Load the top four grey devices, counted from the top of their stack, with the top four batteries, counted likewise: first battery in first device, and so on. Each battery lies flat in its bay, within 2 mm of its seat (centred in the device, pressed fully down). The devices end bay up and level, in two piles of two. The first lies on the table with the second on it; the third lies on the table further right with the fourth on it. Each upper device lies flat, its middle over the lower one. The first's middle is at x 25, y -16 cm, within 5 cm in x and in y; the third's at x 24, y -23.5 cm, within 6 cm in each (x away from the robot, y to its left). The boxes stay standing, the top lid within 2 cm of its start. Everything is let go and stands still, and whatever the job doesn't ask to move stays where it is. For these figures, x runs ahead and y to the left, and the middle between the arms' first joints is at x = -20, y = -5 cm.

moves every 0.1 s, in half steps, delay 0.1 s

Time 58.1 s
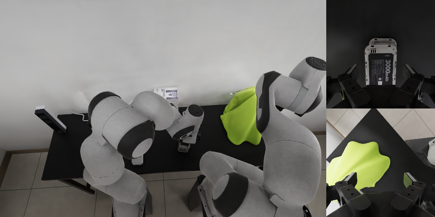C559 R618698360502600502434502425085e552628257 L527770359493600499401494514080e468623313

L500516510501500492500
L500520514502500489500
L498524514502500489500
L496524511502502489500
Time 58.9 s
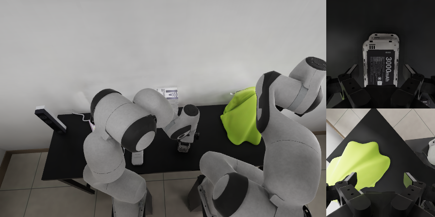C559 R618698360502600502434502425085e552628257 L527774361499600499401499514080e469624317

hold
hold
hold
L496500499
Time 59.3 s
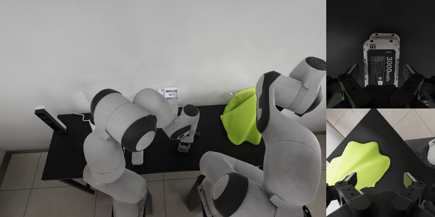C559 R618698360502600502434502425085e552628257 L527774361499600499401499514080e469624317

L496500501
L496498501
L498498502
L498496502500498500460
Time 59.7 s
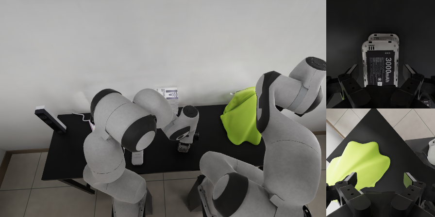C559 R618698360502600502434502425085e552628257 L527775361500600500401500516080e469624317

L500496500500498500460
L500496500500498500460
L500496500500498500460
L500498498500498500460
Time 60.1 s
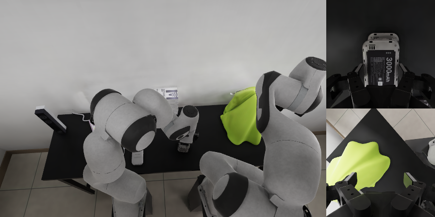C559 R618698360502600502434502425085e552628257 L527774361500600500401500516059e469624317

L500498500500498500460
L500498500500500500460
hold
hold
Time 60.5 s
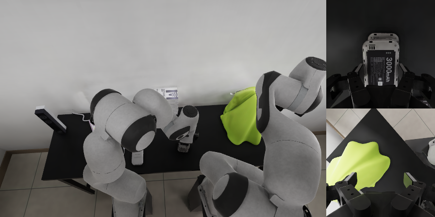C559 R618698360502600502434502425085e552628257 L527775361500600500401500515059e469624317

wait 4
L502486502
L505474505
L523468531500498500490
L541466556498494500490
L571474590498490500490
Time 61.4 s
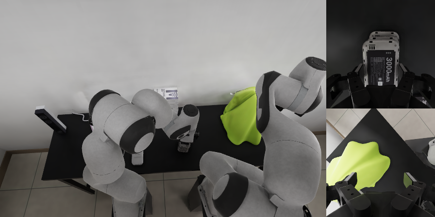C559 R618698360502600502434502425085e552628257 L527773362500600501401500514059e468623316

L593484613496486499490
L607500627494482499490
L612518634494480499490
L615532638492480501490
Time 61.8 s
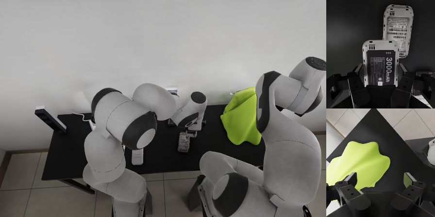C559 R618698360502600502434502425085e552628257 L538764378501600503400501508059e470626320

L617538637494480503490
L601558616494484503490
L586574596497486505490
L556582562497490505490
